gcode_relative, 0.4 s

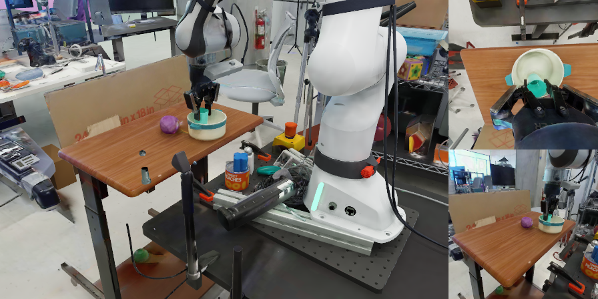R 500 -75 59, 1 0 -100, -3 100 0, 48. Camera -257 693 509, 58 -67 -47, -75 -66 0

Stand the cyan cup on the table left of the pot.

G91 G1 X-2.4 Y15.4 Z47.1 A0.3 B0.0 C0.2 S7.7
